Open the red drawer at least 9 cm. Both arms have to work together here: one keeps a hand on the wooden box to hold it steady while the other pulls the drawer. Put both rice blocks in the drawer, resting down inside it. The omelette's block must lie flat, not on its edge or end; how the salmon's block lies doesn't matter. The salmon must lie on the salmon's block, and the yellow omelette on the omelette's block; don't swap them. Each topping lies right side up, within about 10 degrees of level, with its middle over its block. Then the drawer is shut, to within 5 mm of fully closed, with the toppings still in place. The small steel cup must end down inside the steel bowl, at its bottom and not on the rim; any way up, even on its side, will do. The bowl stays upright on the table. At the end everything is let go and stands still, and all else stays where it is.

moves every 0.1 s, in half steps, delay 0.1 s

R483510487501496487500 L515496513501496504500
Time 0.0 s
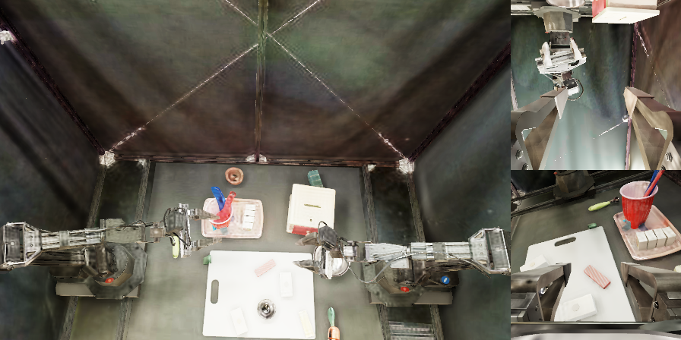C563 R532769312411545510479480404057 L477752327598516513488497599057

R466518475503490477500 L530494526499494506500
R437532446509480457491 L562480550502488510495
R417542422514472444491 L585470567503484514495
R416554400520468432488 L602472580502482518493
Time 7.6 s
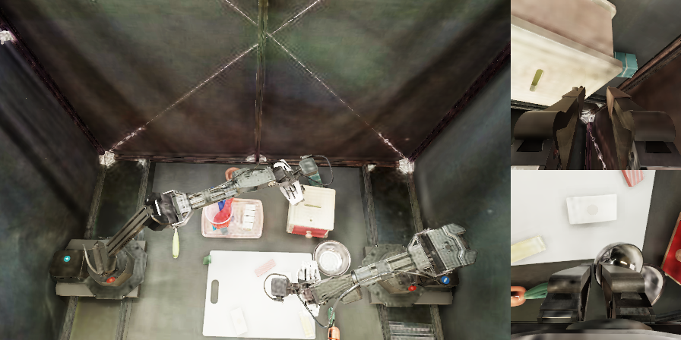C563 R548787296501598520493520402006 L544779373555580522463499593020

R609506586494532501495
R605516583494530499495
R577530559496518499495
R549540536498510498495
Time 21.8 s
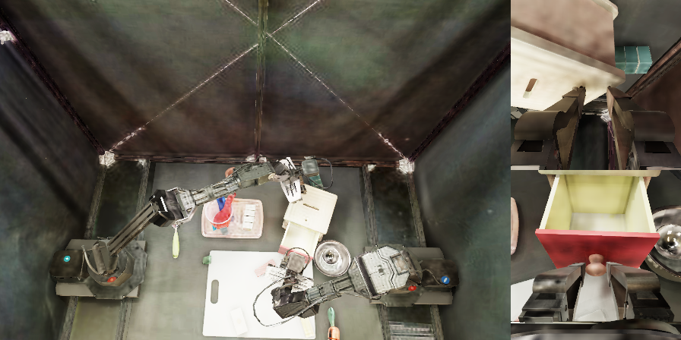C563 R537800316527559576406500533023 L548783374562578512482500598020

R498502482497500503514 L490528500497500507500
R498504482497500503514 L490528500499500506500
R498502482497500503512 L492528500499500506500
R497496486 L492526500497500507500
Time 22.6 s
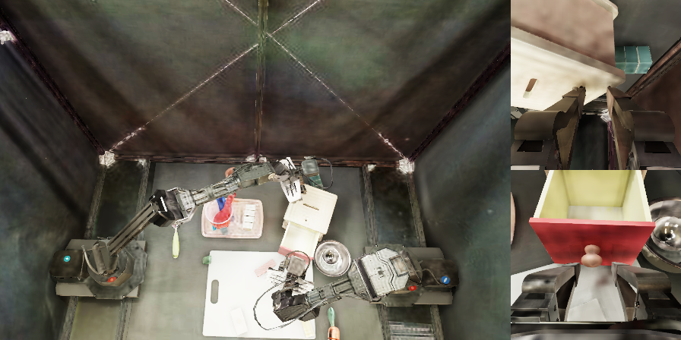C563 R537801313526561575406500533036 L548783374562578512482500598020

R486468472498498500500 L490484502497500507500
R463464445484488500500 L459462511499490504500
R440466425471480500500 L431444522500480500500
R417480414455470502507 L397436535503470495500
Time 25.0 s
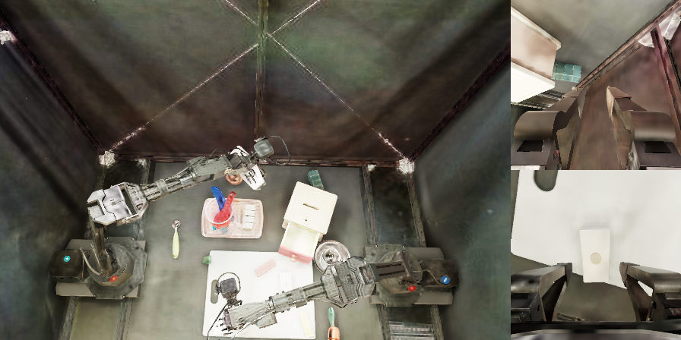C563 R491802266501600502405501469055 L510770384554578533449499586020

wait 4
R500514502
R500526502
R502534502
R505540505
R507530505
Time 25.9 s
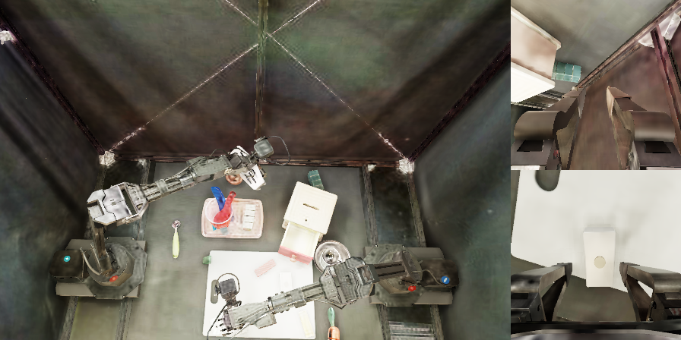C563 R490806266499600502405500468055 L510770384554578533449499586020

R507518505
R507508505
R507508505
R507506503
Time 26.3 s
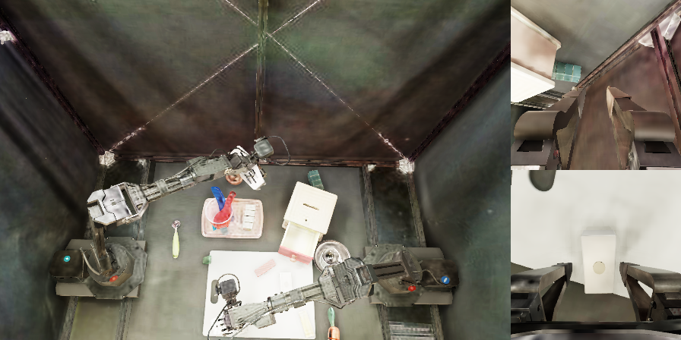C563 R490808266500600502405500469055 L510770384554578533449499586020

R504502501
hold
hold
hold
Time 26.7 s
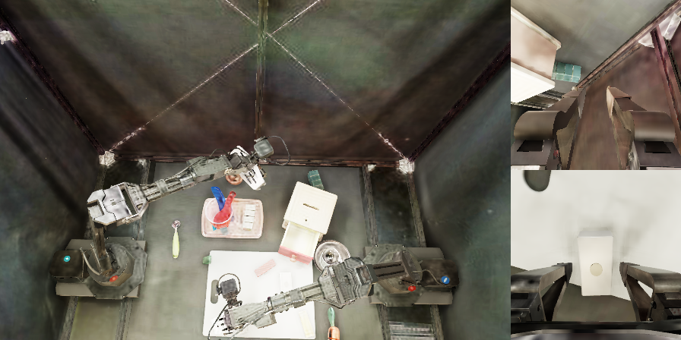C563 R491809266501600502405501469055 L510770384553578533449499586020

R500500500500498500468
R498498500500498500468
R498498500500500500480
R498498498500500500489
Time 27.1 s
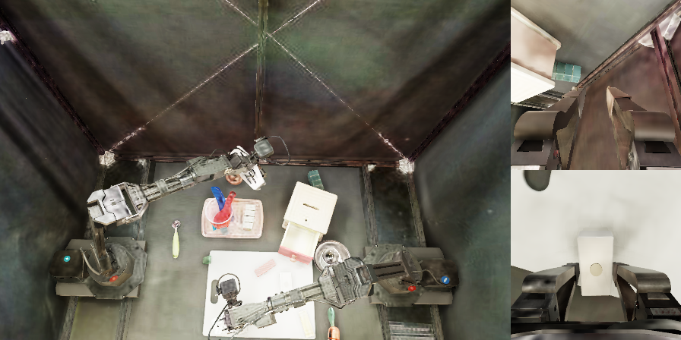C563 R491809266501600502405501468036 L510770384553578533449499586020

R496498499500500502489
R498498498500500500489
R498476498
R498454500
R517426521500506498490
R533402540498512498490
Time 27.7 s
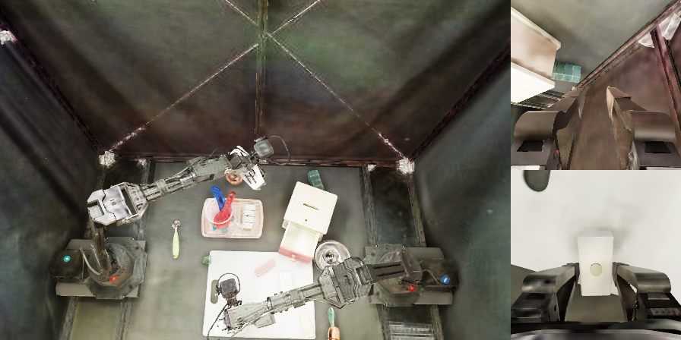C563 R492805267504600503405504468036 L510770384553578533449499586020

R559402571496522493490
R576418594495532487490
R589436603496536482490
R595444604496536482490
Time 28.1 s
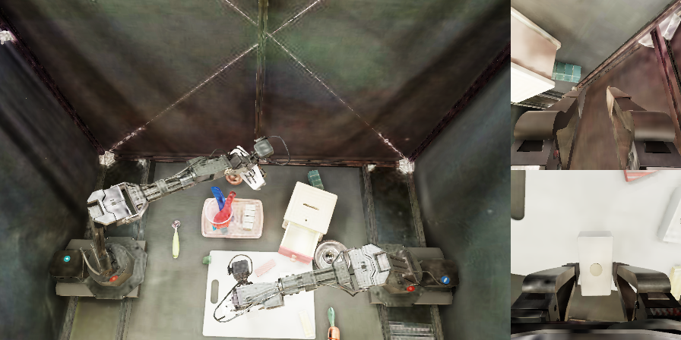C563 R502792279509600500402509481036 L510770384553578533449499586020

R596448599496534482490
R598448597496534480490
R600452599496536480490
R599452597496536480490
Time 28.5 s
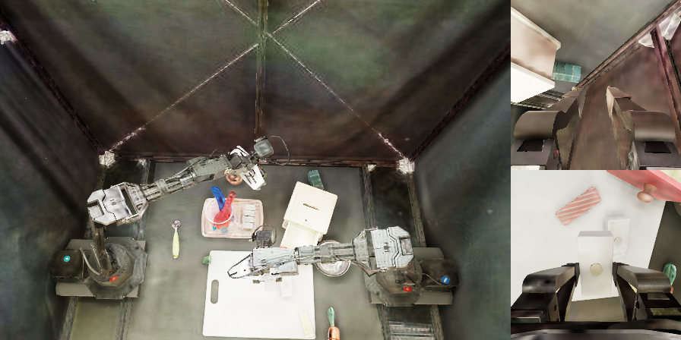C563 R518784298520598495402520501036 L510770384553578533449499586020

R600454599495536479490
R598458599495536479490
R597484593496534480490
R594506590496530482490
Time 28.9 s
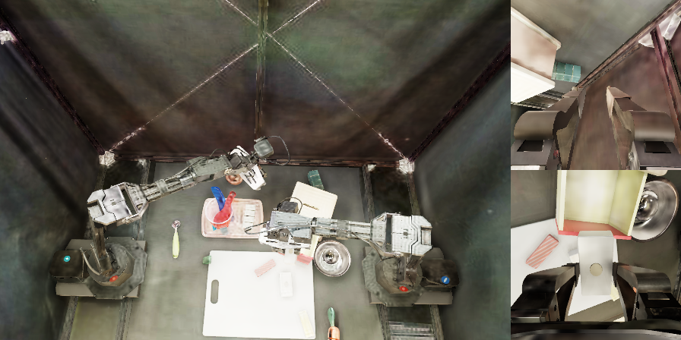C563 R534776317529595487408531522036 L510770384553578533449499586020

R566530559497518486490
R540544532498508492490
R518534506
R509520496
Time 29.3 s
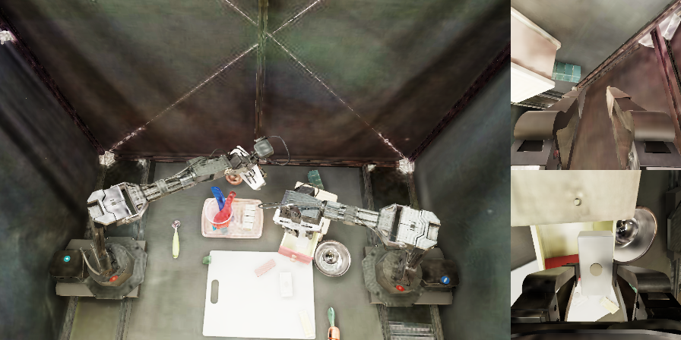C563 R544780328532593483412536532036 L510770384553578533449499586020

R507512494
R507508496
R507508494
R507508494
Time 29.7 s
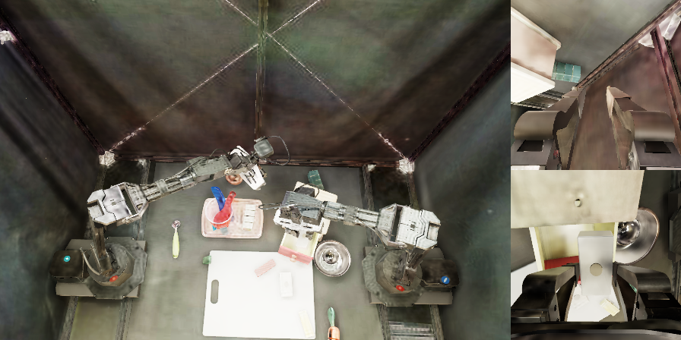C563 R544781328532593483412536532036 L510770384553578533449499586020

R503506497
R502504498
R502504500
hold
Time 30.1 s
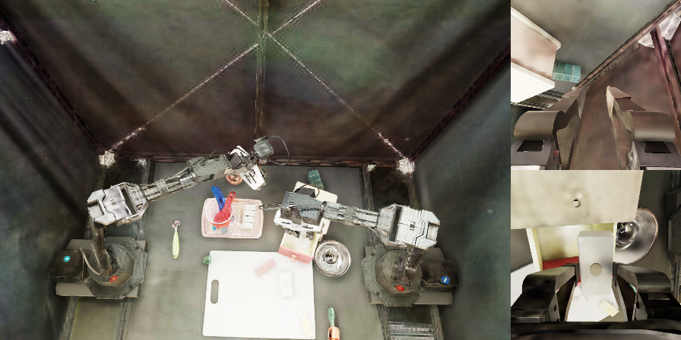C563 R545781327533593483413537532036 L510770384553578533449499586020

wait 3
R500510498
R501520494
R502516500
R501508506
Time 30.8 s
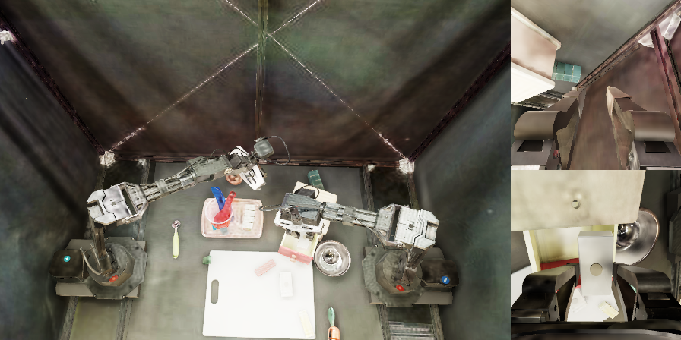C563 R546784327534592482413538532036 L510770384553578533449499586020

R502502510
R503500514
R503500512
R502500508
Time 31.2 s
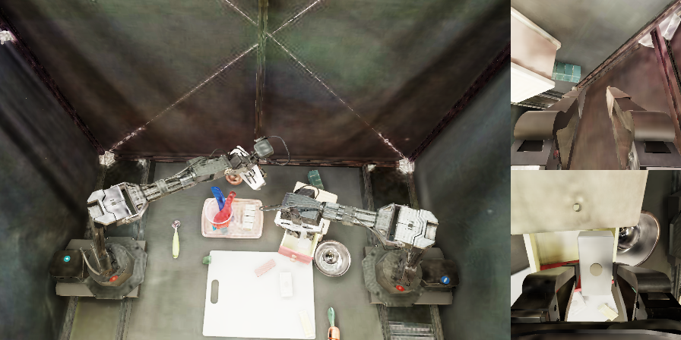C563 R546784328534592482413538531036 L510770384553578533449499586020

R502500508
R501500506
R501500506
R499500506
R501500506
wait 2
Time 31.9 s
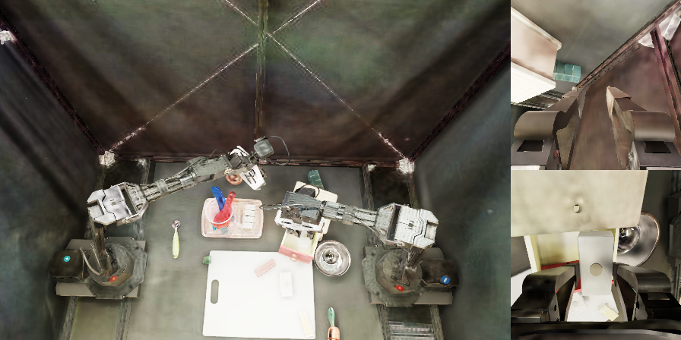C563 R546784329534592482413538531036 L510770384553578533449499586020

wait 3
R499500494507500496490
R497500488515500495490
R495500487513498495490
R497500484507496496490
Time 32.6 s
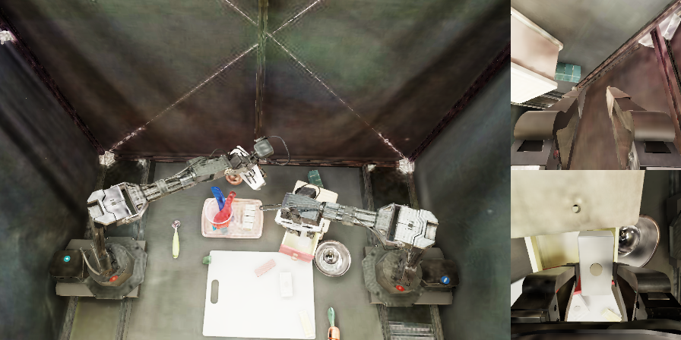C563 R546784329536592488414538534036 L510770384553578533449499586020

R497498488
R498500490
R497498488
R497500488
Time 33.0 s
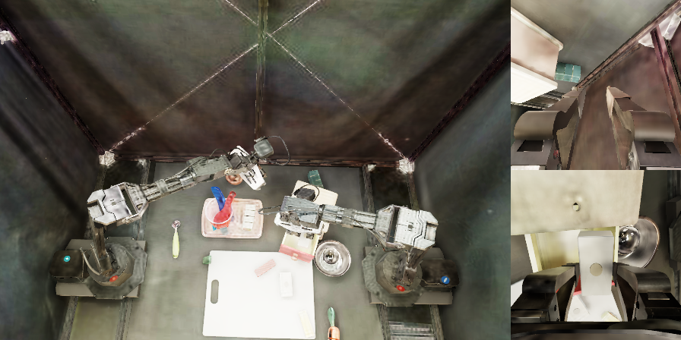C563 R546784329537592489414538534036 L510770384553578533449499586020

R497500488
R496500493
R499500496
hold
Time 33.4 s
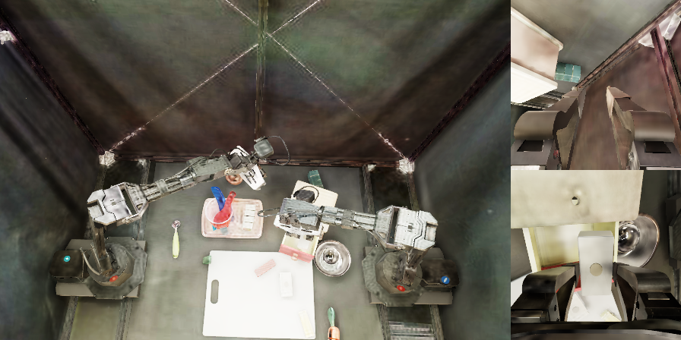C563 R546784328537592489414538533036 L510770384553578533449499586020

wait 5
R498514500
R498528500
R500540500
R502544498
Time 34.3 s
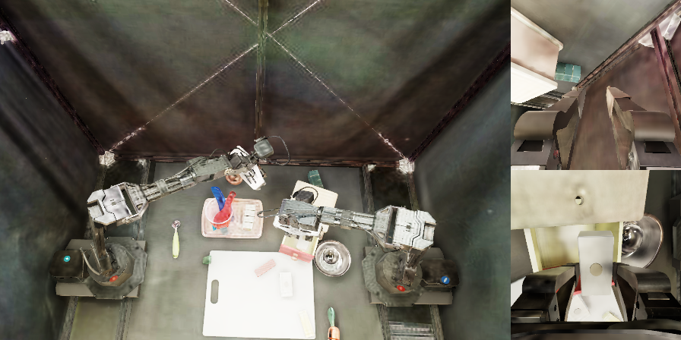C563 R545787328537592489414538534036 L510770384553578533449499586020

R502546500
R504546499
R510548500
R513550501
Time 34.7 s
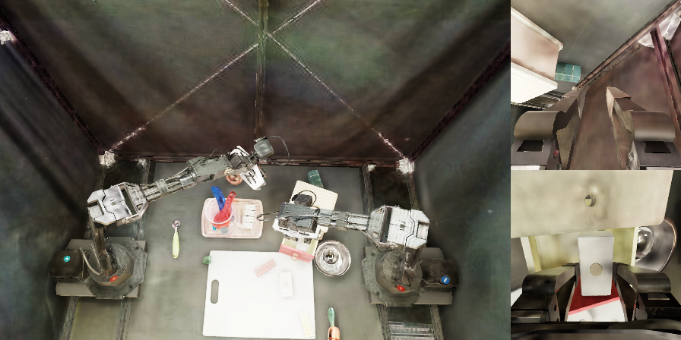C563 R546794328536592489414538534036 L510770384553578533449499586020

R515548503498500500490
R515544505
R511528504
R509514504
